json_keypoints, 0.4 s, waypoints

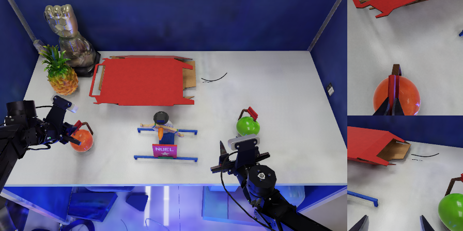R 327 -196 142, 95 19 -24, 20 -98 2, 46. L 414 279 133, 54 -35 -77, -54 -84 1, 4. Camera 4 -4 846, 52 -4 -85, -7 -100 0
{"right": {"points": [212.9, -218.0, 171.0, 320.6, -163.2, 141.2, 333.7, -227.9, 142.7]}, "left": {"points": [349.7, 321.2, 225.0, 407.8, 269.0, 133.1, 420.6, 289.0, 132.9]}}

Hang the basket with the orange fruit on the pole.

{"right": {"points": [265.7, -339.4, 200.0, 356.2, -271.7, 152.7, 376.8, -316.6, 153.6]}, "left": {"points": [346.9, 303.8, 275.1, 408.2, 256.1, 183.1, 418.1, 273.5, 182.9]}}
